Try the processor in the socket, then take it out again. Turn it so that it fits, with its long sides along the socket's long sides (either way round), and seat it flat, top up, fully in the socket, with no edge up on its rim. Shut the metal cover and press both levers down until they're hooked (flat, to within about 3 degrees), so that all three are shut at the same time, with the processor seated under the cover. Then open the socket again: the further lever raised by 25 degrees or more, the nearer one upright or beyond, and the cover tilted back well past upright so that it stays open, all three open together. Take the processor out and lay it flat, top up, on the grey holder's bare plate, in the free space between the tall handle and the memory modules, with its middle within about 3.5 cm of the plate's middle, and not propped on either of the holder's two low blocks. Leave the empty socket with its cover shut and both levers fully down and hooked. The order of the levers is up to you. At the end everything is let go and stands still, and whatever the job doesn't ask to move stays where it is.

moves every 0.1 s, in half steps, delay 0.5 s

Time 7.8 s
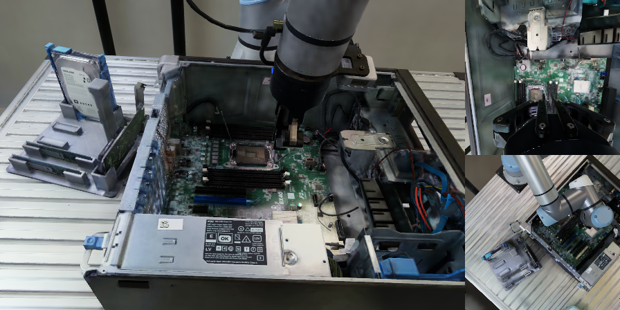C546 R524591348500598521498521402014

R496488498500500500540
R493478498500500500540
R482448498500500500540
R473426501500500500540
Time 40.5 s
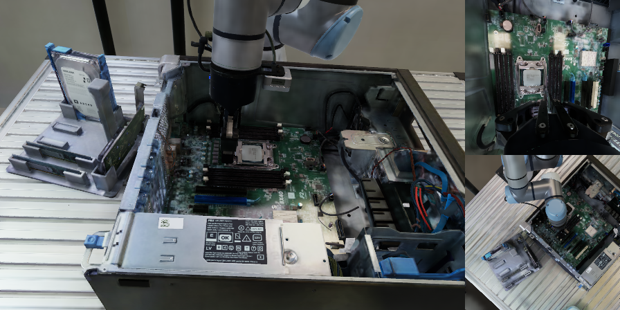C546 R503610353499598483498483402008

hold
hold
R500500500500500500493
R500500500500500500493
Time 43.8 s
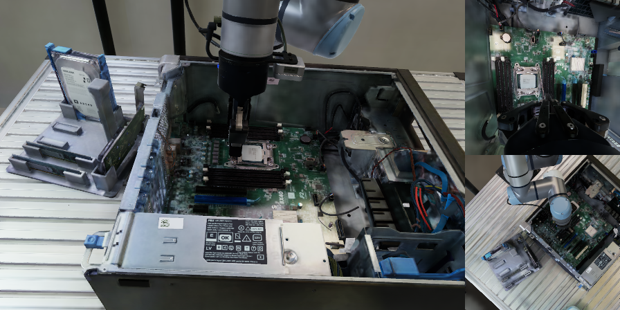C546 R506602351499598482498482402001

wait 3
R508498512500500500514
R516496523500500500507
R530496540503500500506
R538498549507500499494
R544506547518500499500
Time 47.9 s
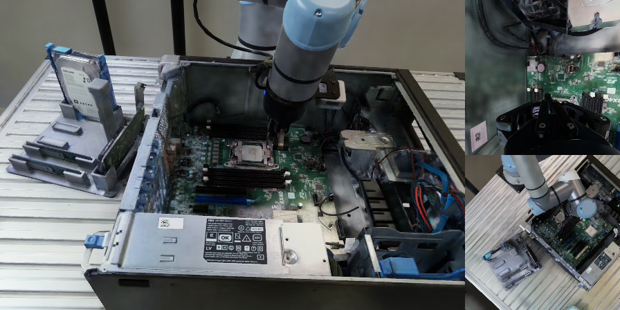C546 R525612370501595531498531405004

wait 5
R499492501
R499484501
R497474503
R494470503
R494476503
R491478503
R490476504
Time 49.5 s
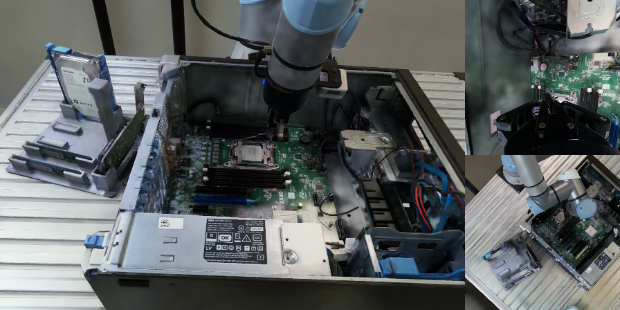C546 R525607371501595531498531405003

R482482504
R479482504
R482484504
R479484504
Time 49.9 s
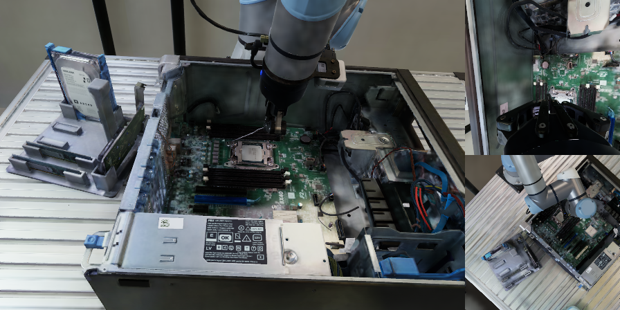C546 R523603371501595530498530405003

R476484504
R479486504
R476488504
R473490503
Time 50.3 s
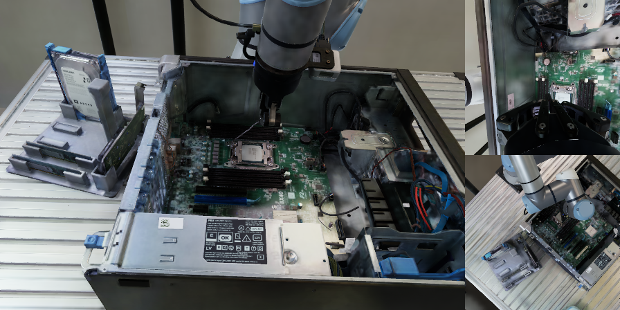C546 R519599372501595530498530405003

R476490504
R476494504
R476496504
R473494503
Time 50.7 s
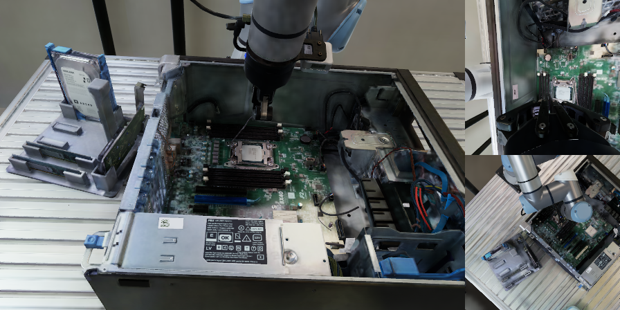C546 R516597372501595530498530405003

R477498502
R477498502
R477500502
R483500502
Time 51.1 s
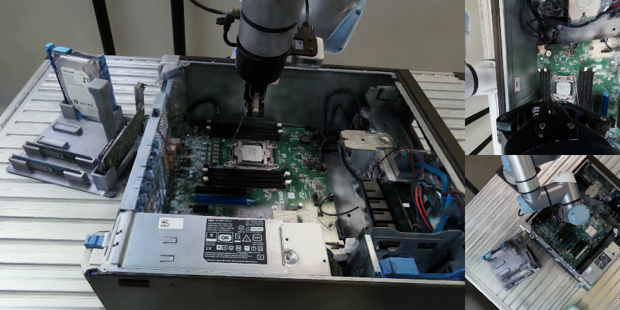C546 R512595372501595530498530405004

R486502502
R486502502
R483504502
R486504502
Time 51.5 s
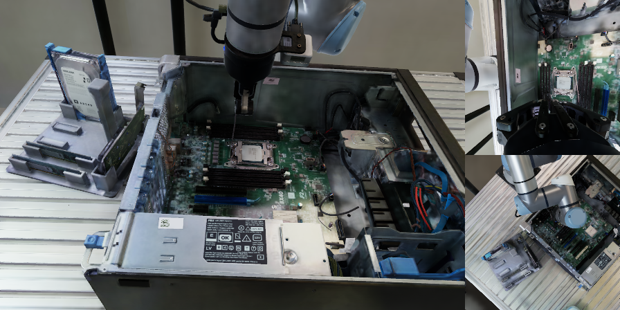C546 R508595372501595530498530405004

R489504503
R491504503
R494504503
hold
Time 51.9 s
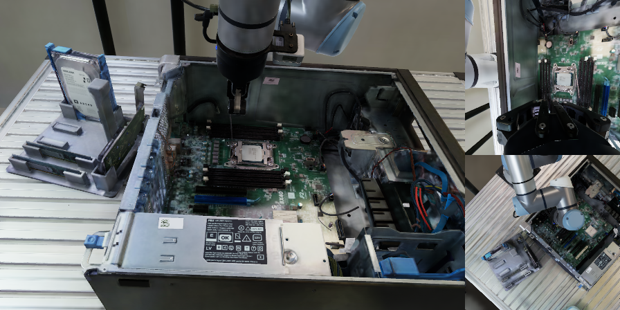C546 R506595372501595530498530405004

R500502503501500501514
R501502501500500500509
R501502501501500499509
hold
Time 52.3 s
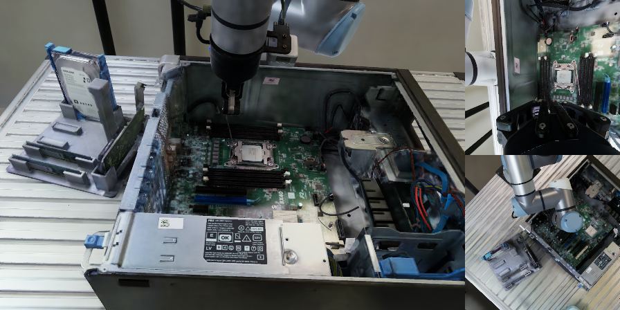C546 R503595372501595530498530405004

R499486499
R499474499
R499470496
R500482497
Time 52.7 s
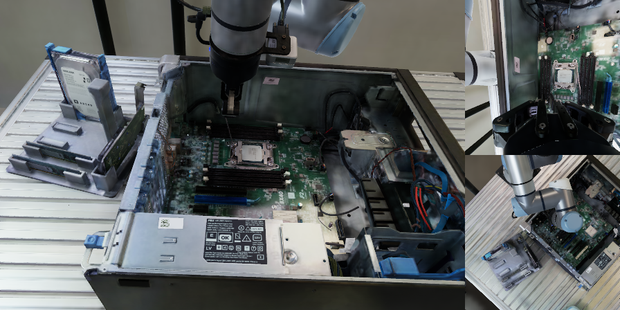C546 R503596372501595531498531405013

R499492499
hold
hold
hold
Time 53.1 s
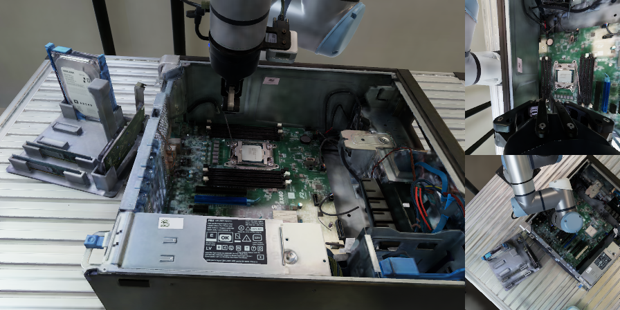C546 R503593372501595531498531405012

hold
R500498483
R501498466
R503508434496500501500
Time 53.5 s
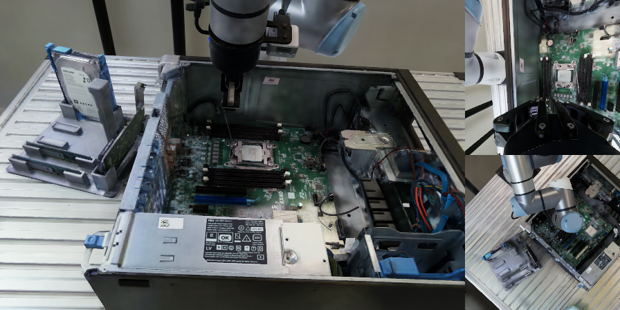C546 R503592372501595531498531405012

R504518414490500501500
R504536405484500501500
R504546411483500500500
R503556448489500500500
R502558479
R501550504
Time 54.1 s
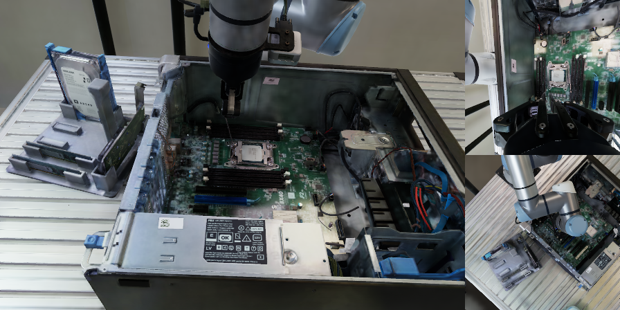C546 R504593362500596529498529404012

R500540506
R500520506
R500510503
hold
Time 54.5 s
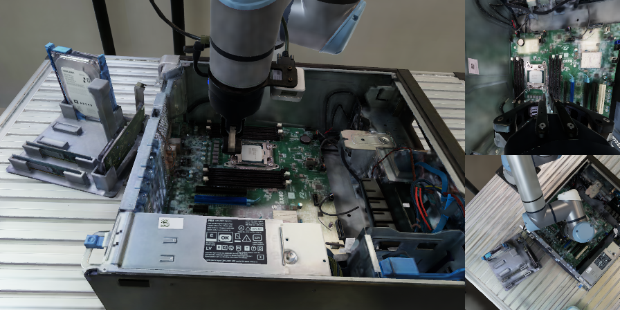C546 R504602351500598521498521402012

hold
R501502501499500501488
R501502501499500501488
R500500500500500500489
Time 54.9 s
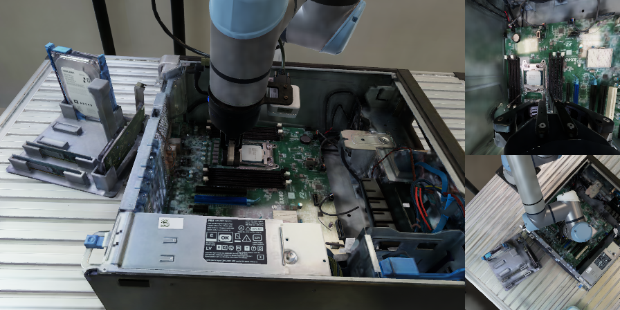C546 R504606352501598521498521402012

hold
hold
hold
hold
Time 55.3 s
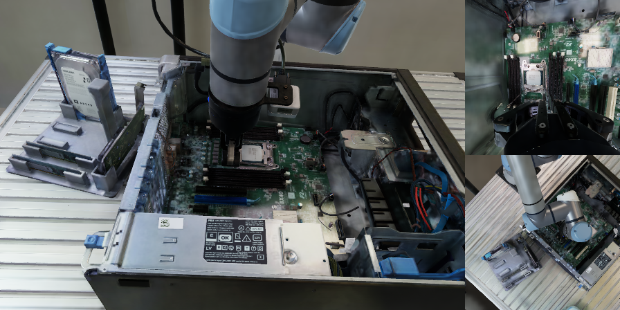C546 R504607352500598521498521402008

hold
hold
hold
hold
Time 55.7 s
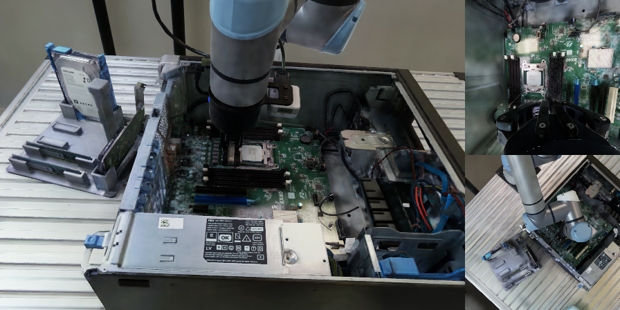C546 R504607352501598521498521402003

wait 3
R503492497
R507484496
R511474495
R514472495
R511478495
R514480495
R517478495
R516480496
R518482496
R521482496
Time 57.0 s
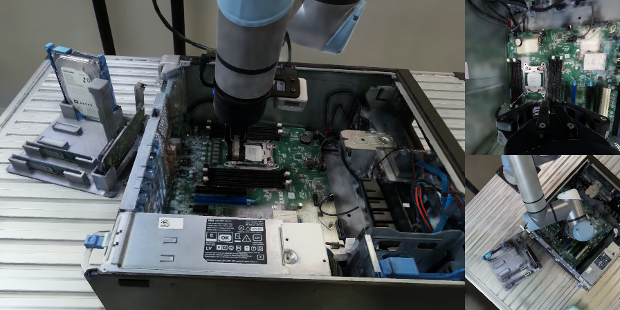C546 R506602351500598521498521402003

R518482496
R521484496
R524484496
R523486498
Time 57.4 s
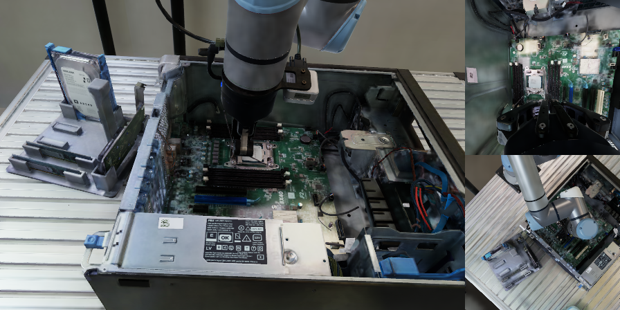C546 R509599350500598521498521402003

R523488498
R526490498
R526490498
R524492499
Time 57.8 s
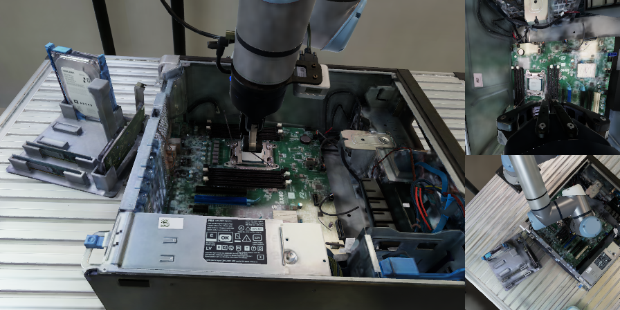C546 R512596350500598521498521402003

R524494499
R524494499
R520496501
R518498499
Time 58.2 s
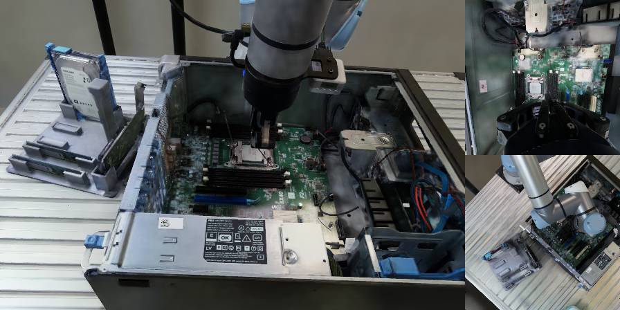C546 R515594349500598521498521402002

R517500500
R517500500
R517502500
R517502500
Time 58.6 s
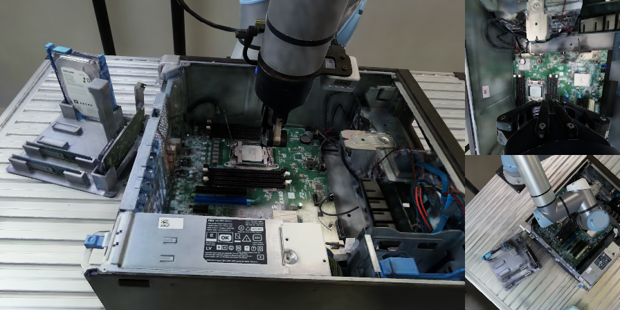C546 R519593349500598521498521402002

R517502500
R511502500
R507502502
R504502502500500500514
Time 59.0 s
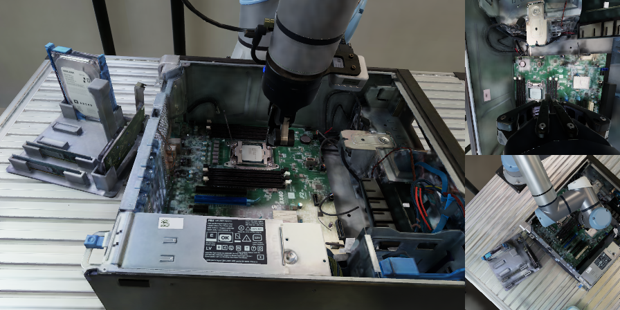C546 R521592348500598521498521402002

R504502502500500500512
R503502500500500500512
hold
R500490500
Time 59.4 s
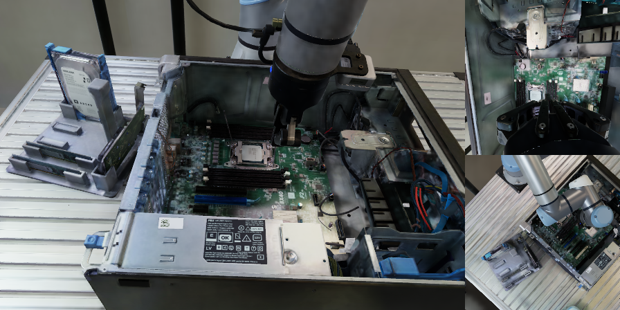C546 R523592348500598521498521402002

R499476496
R500470494
R500482494
R500494497
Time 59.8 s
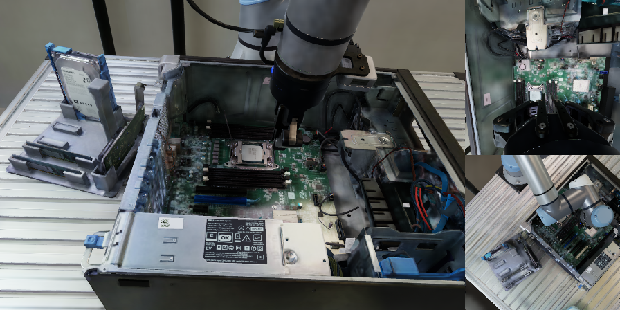C546 R524592348500598521498521402014

hold
hold
R487498507500500500526
R473498518500500500526
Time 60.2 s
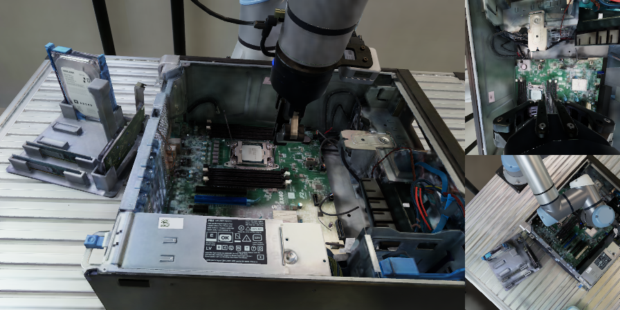C546 R524589348500598521498521402014

R455514537494500500524
R449530548487500498512
R450550552477500499528
R456560552473500501527
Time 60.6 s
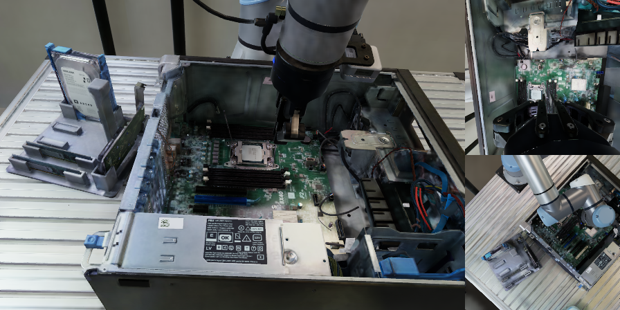C546 R523588348500598521498521402016

R466568546474500502525
R473566539479500501513
R487556521489500500500
R495546510
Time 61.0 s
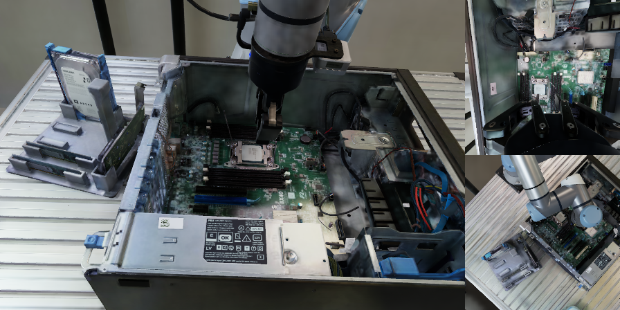C546 R516592354500599516498516401041

R500526500
R501512501
hold
hold
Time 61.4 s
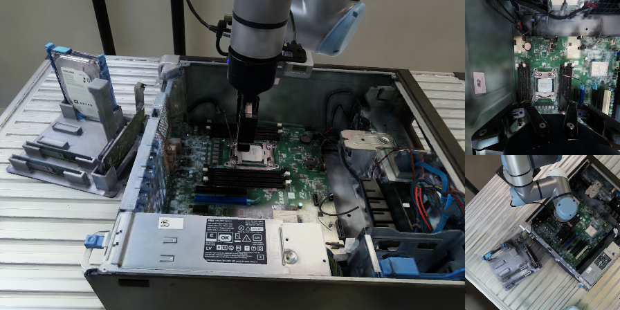C546 R510604362500600501498501400067

R501514501
R501526501
R501530501
R501522501
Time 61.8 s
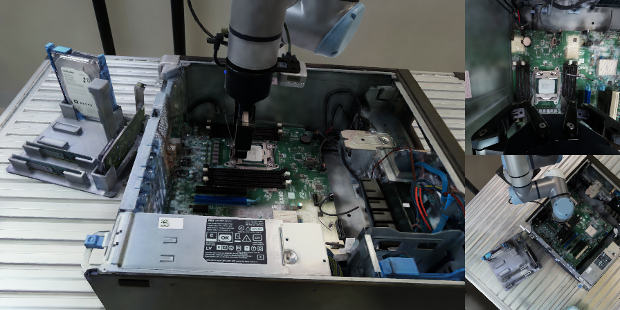C546 R509608362500600500498500400067

R501514501
R500510500
R500504500
hold
hold
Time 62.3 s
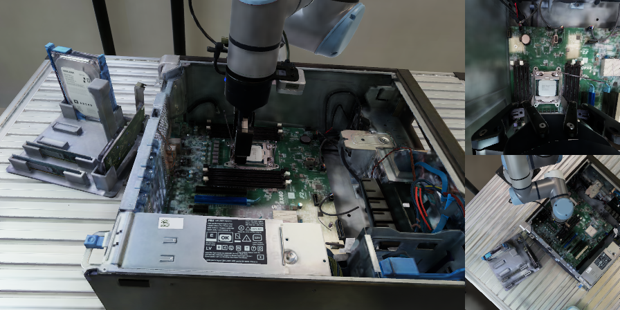C546 R509612362500600500498500400067

hold
R501500501500500500486
R501500501500500500486
R500500500500500500487
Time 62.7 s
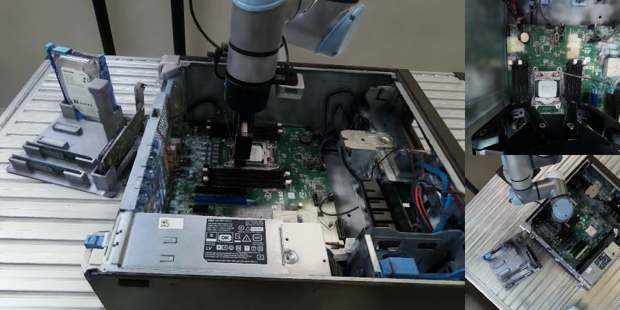C546 R509613362500600500498500400067

R500502500500500500492
R500502500500500500492
R500500500500500500492
hold
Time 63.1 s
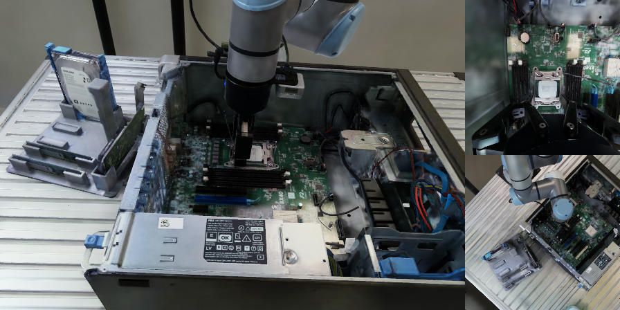C546 R509613362500600500498500400063

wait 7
R500496500
R500490500
R501486499
R501484499
R504480499
R506476500
R508474500
R510474499
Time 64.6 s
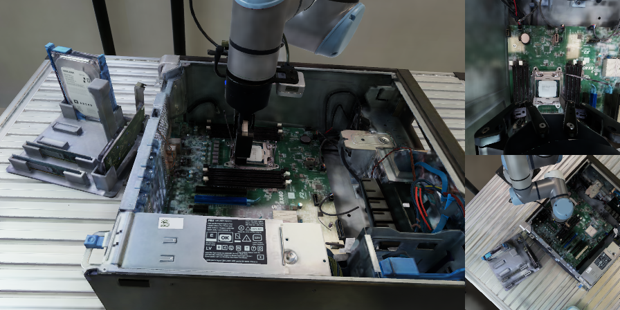C546 R510612362500600500498500400061

R513476499
R513476499
R516478499
R518478499
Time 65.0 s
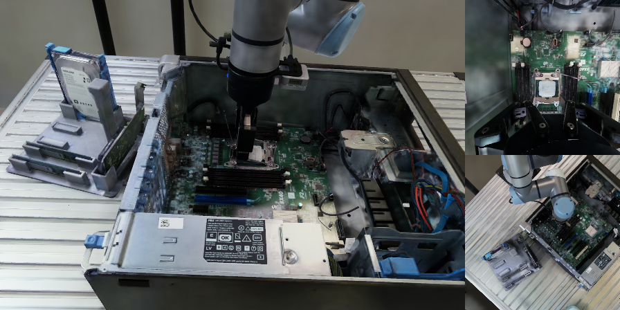C546 R510609362500600500498500400061

R518480499
R521480499
R521484499
R524484499
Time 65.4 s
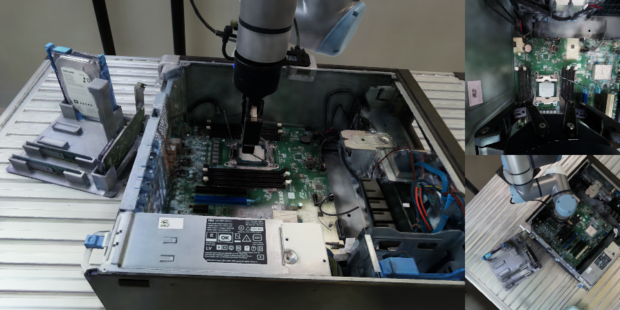C546 R513604362500600500498500400061

R524488499
R527488499
R526492498
R527492499
